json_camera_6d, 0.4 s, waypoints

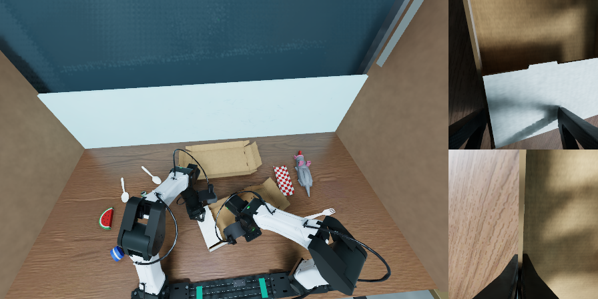R 92 341 782, 0 59 81, -43 -73 53, 2. L -106 283 816, 27 78 56, 32 47 -82, 62. Camera 872, -2 -65 -76
{"right": {"position": [0.092, 0.341, 0.782], "rotation": [-0.901, 0.350, -0.257, -0.434, -0.727, 0.532], "gripper": 0.002}, "left": {"position": [-0.106, 0.283, 0.816], "rotation": [0.907, -0.402, 0.125, 0.323, 0.473, -0.820], "gripper": 0.062}}

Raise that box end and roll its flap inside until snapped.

{"right": {"position": [0.094, 0.350, 0.787], "rotation": [-0.907, 0.343, -0.245, -0.421, -0.714, 0.559], "gripper": 0.000}, "left": {"position": [-0.097, 0.296, 0.814], "rotation": [0.894, -0.427, 0.135, 0.348, 0.472, -0.810], "gripper": 0.077}}
